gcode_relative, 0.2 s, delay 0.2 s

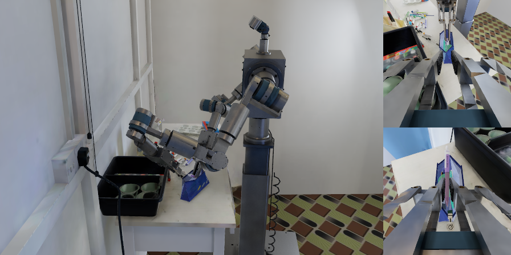R 284 284 82, 24 66 -71, 94 -34 0, 9. L 345 437 175, -27 -68 -68, -93 36 1, 19. Camera 83 1828 880, 13 -93 -34, -99 -14 0

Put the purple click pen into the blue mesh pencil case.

T1 G91 G1 X0.8 Y-0.2 Z-0.9 A0.0 B0.1 C-0.5 S24.4
T2 G91 G1 X0.0 Y0.0 Z0.0 A0.0 B0.0 C0.0 S19.9
